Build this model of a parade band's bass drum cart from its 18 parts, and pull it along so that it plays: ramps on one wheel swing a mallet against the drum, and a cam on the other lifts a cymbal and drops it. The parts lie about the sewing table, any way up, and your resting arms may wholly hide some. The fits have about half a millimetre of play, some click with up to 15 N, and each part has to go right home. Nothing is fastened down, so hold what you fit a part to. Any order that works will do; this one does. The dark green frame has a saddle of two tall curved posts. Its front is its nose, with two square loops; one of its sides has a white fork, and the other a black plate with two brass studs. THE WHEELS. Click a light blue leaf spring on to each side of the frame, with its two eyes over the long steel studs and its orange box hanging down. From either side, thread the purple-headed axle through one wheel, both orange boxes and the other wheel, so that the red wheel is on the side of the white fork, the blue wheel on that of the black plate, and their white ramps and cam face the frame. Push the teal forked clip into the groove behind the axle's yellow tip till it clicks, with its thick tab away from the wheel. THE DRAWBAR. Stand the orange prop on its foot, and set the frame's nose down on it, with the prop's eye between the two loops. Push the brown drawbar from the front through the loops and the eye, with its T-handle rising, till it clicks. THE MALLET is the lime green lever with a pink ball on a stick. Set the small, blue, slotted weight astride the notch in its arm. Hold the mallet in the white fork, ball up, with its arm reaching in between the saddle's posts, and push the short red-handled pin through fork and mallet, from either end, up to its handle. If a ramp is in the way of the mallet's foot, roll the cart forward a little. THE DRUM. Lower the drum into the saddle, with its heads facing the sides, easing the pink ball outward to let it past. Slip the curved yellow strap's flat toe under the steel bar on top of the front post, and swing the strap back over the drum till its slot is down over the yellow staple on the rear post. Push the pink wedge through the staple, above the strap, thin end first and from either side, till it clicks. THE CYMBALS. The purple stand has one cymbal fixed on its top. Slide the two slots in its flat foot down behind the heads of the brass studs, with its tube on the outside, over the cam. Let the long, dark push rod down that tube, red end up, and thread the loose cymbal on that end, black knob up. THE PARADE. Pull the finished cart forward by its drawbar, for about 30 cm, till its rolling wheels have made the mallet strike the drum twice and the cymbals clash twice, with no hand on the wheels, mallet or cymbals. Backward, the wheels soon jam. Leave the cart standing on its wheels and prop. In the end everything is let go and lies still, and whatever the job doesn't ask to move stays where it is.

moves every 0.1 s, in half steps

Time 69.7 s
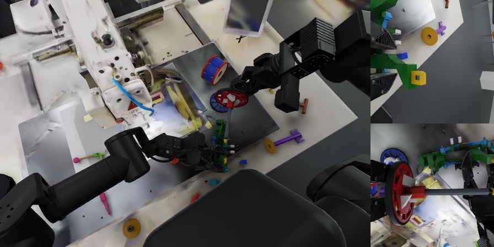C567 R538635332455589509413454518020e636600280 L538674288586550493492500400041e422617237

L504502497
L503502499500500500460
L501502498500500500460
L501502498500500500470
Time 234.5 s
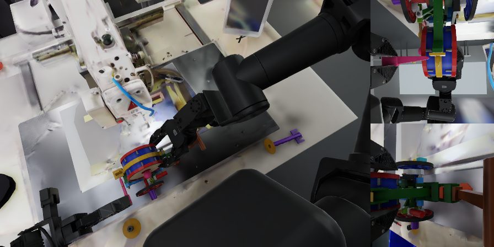C567 R481656286443577472546503411062e587562318 L466645255589501546501400498015e399577178

L495500509
L493500514
L492502516
L493502514
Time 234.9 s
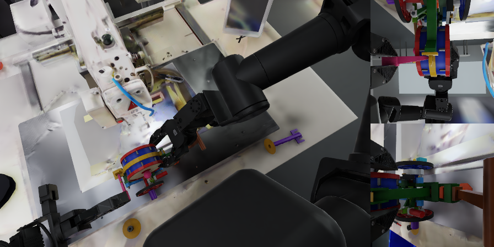C567 R481656286443577472546503411062e587562318 L465644258589500546501400498015e398576181

L492504516
L493502517
L492502520
L490502520
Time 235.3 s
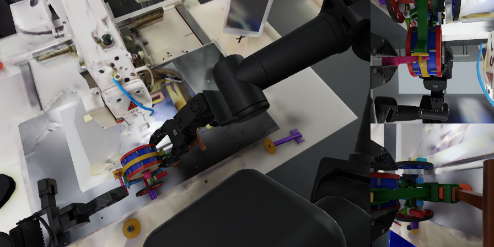C567 R481656286443577472546503411062e587562318 L463644262589500546501400498015e398575186

L494504512
L494502511
L494502511
L494502512
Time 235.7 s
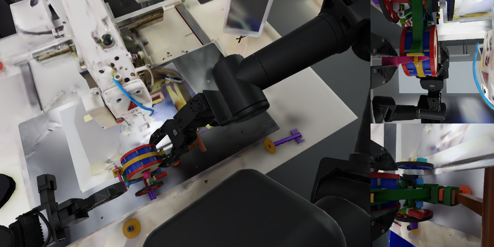C567 R481656286443577472546503411062e587562318 L462644264589500545501400498015e397575189

L494504508
L492504511
L493504514
L496504507
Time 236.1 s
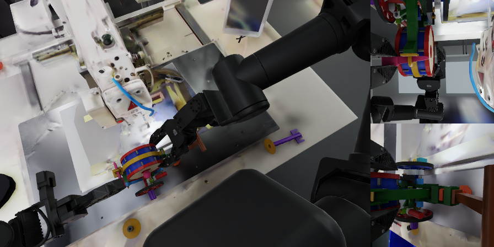C567 R481656286443577472546503411062e587562318 L461644266589500546501400498015e397574192

L500504500
L500504496
L500504496
L500504496
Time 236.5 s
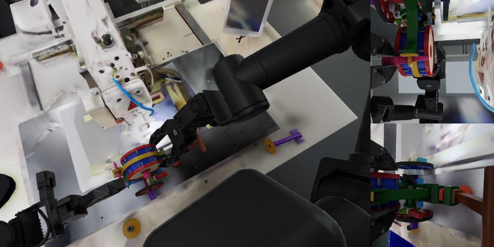C567 R481656286443577472546503411062e587562318 L461644266589500546501400498015e397574192

L501504498
L501504498
L499504497
L499504497
L501504498
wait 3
R500500500500500500514 L501502498499500502516
R500500500500500500514 L501502498499500502516
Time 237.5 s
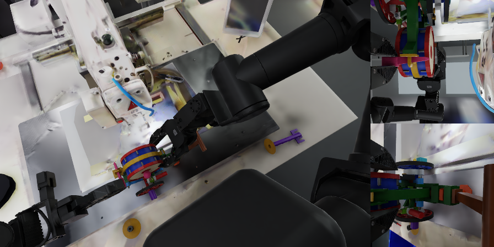C567 R481656286443577472546503411066e587562318 L461645266589501546502400499021e397574191

R499500502500500500513 L498500499500500500514
R499502502500500500506 L499494502501500498506
L499496502
hold
